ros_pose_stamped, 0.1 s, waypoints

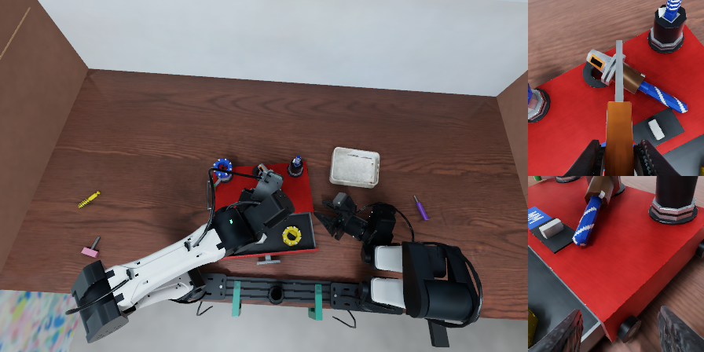R 242 -119 73, 51 78 -36, 81 -58 -11, 45. L 235 63 189, 68 -11 -73, -28 -95 -12, 14. Camera -15 52 931, 38 1 -92, 7 -100 1
right_pose: {position: {x: 0.2423, y: -0.1188, z: 0.0730}, orientation: {x: -0.747, y: -0.347, z: -0.482, w: 0.300}}
right_gripper: {position: 0.0446}
left_pose: {position: {x: 0.2349, y: 0.0626, z: 0.1893}, orientation: {x: -0.916, y: 0.157, z: -0.368, w: 0.005}}
left_gripper: {position: 0.0137}

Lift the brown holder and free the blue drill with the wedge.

right_pose: {position: {x: 0.2439, y: -0.1153, z: 0.0994}, orientation: {x: -0.684, y: -0.410, z: -0.522, w: 0.303}}
right_gripper: {position: 0.0439}
left_pose: {position: {x: 0.2524, y: 0.0238, z: 0.1994}, orientation: {x: -0.908, y: 0.231, z: -0.347, w: -0.033}}
left_gripper: {position: 0.0000}
